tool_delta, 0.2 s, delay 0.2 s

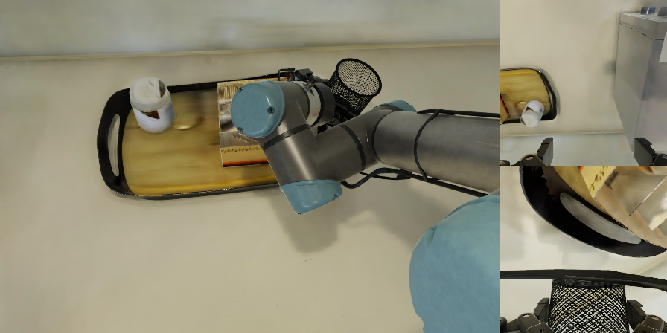R 153 728 594, 51 64 57, -62 -18 77, 85. L -458 431 378, 1 88 48, -100 0 2, 88. Camera 855, -2 85 53, 100 2 0

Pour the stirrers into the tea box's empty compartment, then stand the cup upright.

R483370529510470483461
